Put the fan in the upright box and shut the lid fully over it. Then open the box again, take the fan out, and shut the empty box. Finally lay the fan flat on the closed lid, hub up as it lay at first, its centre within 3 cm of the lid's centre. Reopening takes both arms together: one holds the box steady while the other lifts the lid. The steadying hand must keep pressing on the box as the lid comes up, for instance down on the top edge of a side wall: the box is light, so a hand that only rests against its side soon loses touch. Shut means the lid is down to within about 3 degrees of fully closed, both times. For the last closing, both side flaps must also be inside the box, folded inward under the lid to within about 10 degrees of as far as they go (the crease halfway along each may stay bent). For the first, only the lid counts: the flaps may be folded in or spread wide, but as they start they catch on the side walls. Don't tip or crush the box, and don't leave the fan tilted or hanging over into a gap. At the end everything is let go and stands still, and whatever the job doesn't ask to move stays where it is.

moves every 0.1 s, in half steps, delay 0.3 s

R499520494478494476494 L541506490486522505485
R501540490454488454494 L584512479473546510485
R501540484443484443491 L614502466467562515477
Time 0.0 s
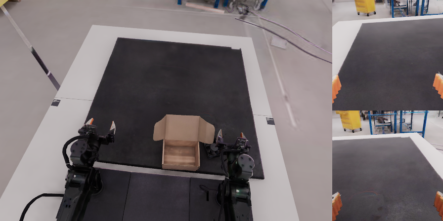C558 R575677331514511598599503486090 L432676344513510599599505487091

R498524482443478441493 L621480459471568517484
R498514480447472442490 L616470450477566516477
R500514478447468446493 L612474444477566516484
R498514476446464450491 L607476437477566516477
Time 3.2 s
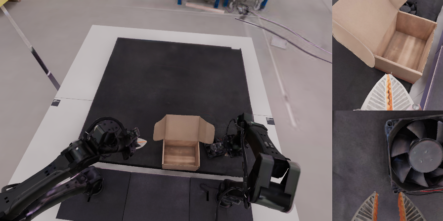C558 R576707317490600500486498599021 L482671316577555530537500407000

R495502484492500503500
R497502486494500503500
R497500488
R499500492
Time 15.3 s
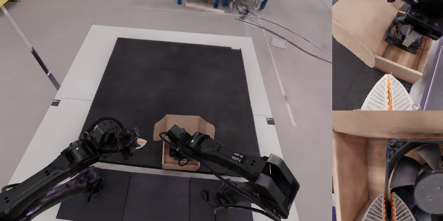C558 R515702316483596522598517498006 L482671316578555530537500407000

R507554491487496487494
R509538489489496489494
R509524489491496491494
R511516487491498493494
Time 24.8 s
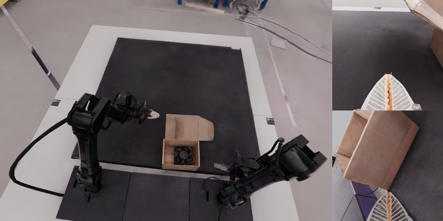C558 R561709303413535535548577542000 L495699365598518497497500400000

L500504498
hold
hold
hold
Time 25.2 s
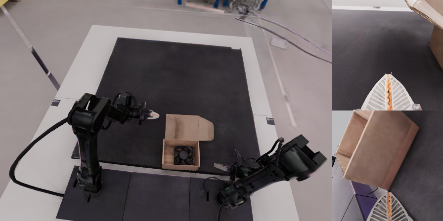C558 R561709303413535535548577542000 L495700364598518496496499400000

L531498507498494502500
L561494513496492502500
L587496511498492504500
L605496505502494502500
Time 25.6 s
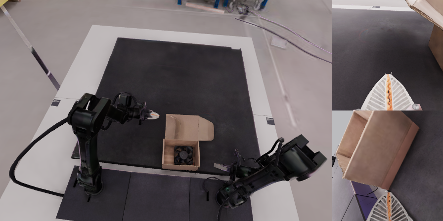C558 R561709303413535535548577542000 L495700364598518496497498400000

L586478491502492504500
L563462481501490506500
L532434471503486508500
L511404465507484507500
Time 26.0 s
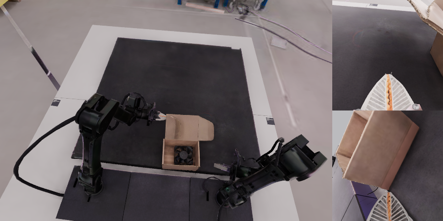C558 R561709303413535535548577542000 L507701362598521494495493400000

L498394452507482509500
L494408448503480512500
L491434437499478516500
L488452431496476520500
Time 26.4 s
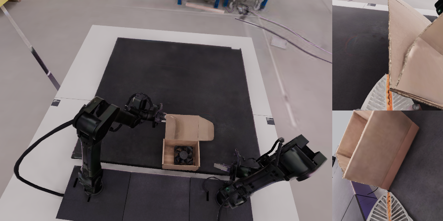C558 R561709303413535535548577542000 L512694357597525497498494400000

L485464425498472522500
L483470423500470520500
L481486415502470520500
L478500414502468518500
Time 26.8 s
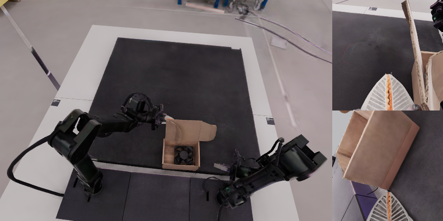C558 R561709303413535535548577542000 L512681347595531504505496400000

L480520413501470516500
L483532415501472514500
L484544435501472510500
L486546451501472508500
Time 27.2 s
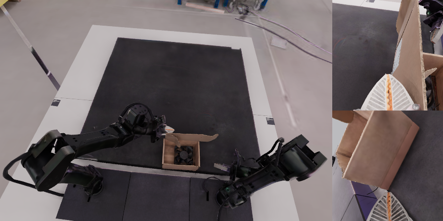C558 R561709303413536535548577542000 L511678330591539511513499401000

L485548469503474506500
L492542477504476504500
L497532492506478497500
L502532500506480497500
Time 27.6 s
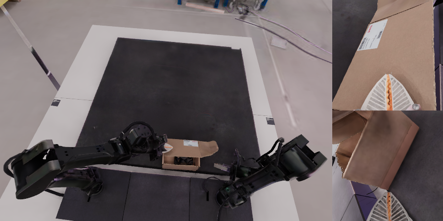C558 R561709303413536535548577542000 L509689315585551514518498402000

L501532506506482495500
L503526506506486495500
L500516504506488495500
L492516503504490498500
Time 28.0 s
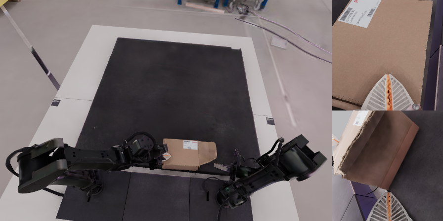C558 R561709303413536535548577542000 L508699310580557517522498402000

L486516501502490500500
L484516501500492502500
L477506510510490505500
L468494521519486506500
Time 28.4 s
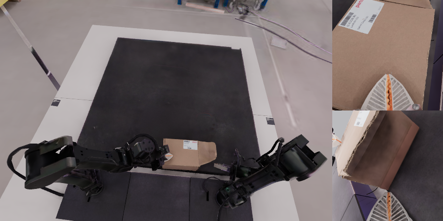C558 R561709303413536535548577542000 L510699311582554520524500403000

L462490521534488519500
L460484520547490532500
L465480515556496539500
L471474517560496543500
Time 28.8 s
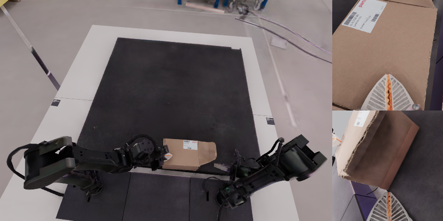C558 R561709303413536535548577542000 L509699311581554524526503404000

L474470520562496543500
L474464522562496541500
L474462524562496541500
L476458524562496539500
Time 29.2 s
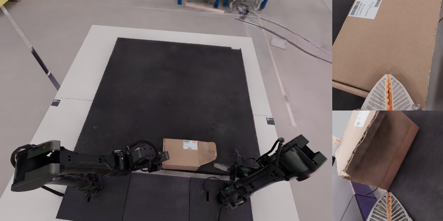C558 R561709303413536535548577542000 L504700311570562536522529407000

L485460515557500535500
L491466507551502534500
L493490507539500531500
L493506509529498530500
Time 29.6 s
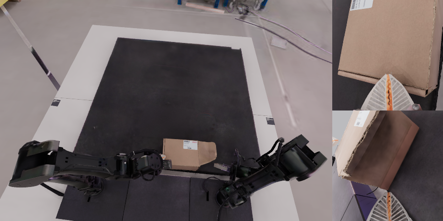C558 R561709303413536535548577542000 L501698310557565550508556417000

L493502513522496518500
L499486512515496507500
L501482510510498501500
L501482508508498499500
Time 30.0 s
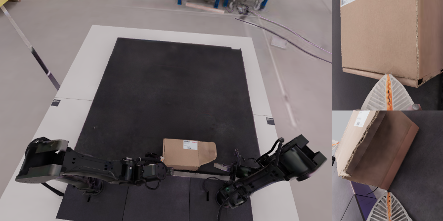C558 R561709303413536535548577542000 L500701310547566558494568427000

L503482508508498497500
L503482508508498497500
L505482508506498497500
L505484506506498495500
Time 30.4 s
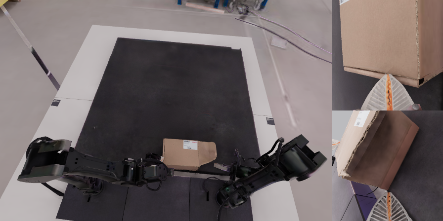C558 R561709303413536535548577542000 L499701310545566560493570429000

L506484503
L506488501
L506490499
L506490499
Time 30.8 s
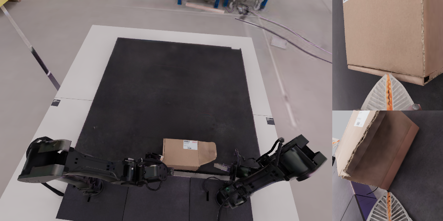C558 R561709303413536535548577542000 L499700311544565562492572431000

L506492497
L506492499
L506492499
L504494500
L504496500
